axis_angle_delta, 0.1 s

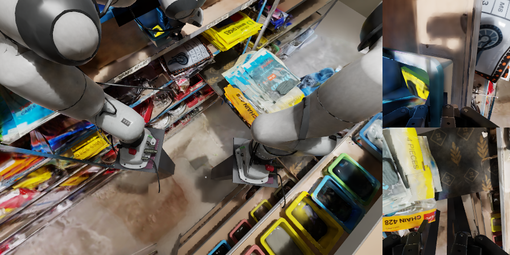R 294 -698 258, -13 21 -97, -86 -50 0, 39. L 483 200 295, 23 49 -84, -60 -61 -52, 16. Camera -189 5 887, 33 3 -94, 12 -99 1

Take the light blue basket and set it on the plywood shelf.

right position: 0.1 -0.1 0.1; rotation: -0.35 0.80 0.48 0.1; gripper: 4.0
left position: -0.2 0.0 -0.2; gripper: 3.8
